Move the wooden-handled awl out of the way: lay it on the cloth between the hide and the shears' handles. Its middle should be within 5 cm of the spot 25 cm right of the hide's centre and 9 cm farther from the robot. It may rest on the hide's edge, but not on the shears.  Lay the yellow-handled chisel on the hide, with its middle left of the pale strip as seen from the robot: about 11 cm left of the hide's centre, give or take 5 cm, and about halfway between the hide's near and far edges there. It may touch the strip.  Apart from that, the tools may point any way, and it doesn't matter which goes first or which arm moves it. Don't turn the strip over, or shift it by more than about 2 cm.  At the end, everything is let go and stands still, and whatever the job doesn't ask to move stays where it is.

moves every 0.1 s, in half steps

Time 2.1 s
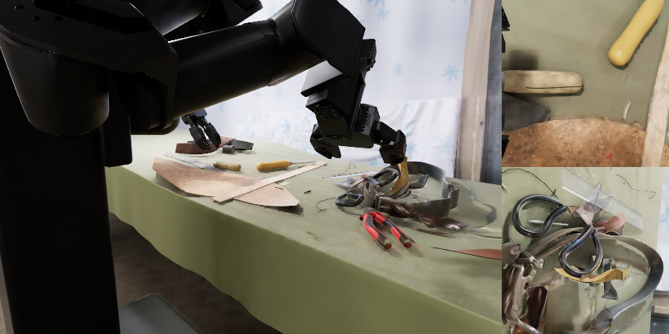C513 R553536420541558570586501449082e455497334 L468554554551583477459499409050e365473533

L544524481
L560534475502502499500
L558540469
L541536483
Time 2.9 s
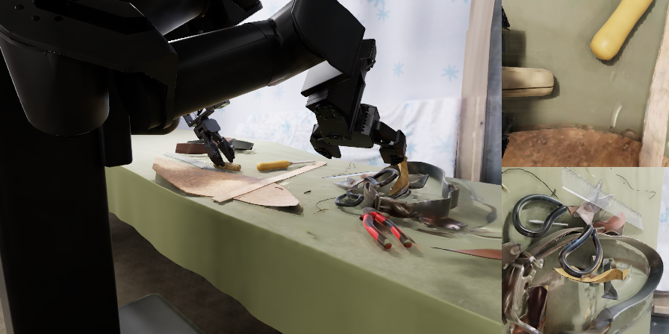C513 R553536420541558570586501449082e455497334 L479567549551583477458500409050e373491531

L503508500500500500460
L501502502500500500460
L501500502500500500460
L502500499500500500476
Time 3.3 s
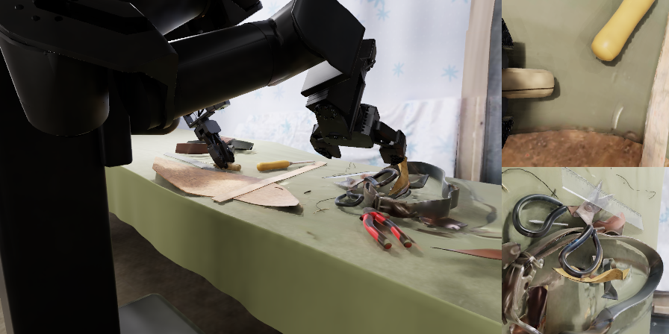C513 R553536420541558570586501449082e455497334 L480567549551583477459500409023e374492531

L502500499500500500477
L500500500500500500477
hold
L502470499
L502440499
L512416490
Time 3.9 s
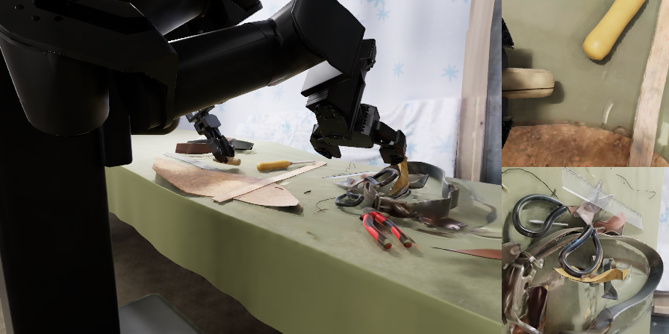C513 R553536420541558570586501449082e455497334 L480560549551583476459499409023e373490532

L519410479
L517442483
L507476496
hold
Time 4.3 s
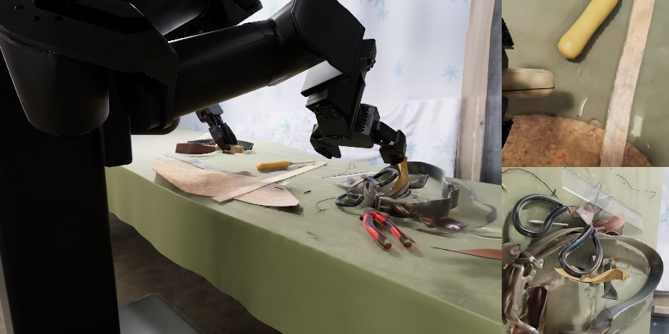C513 R553536420541558570586501449082e455497334 L482551546551583477459500409023e374489533

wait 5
L518500474500494500490
L535502449500486500490
L555498414498480494490
L563498402496474493490
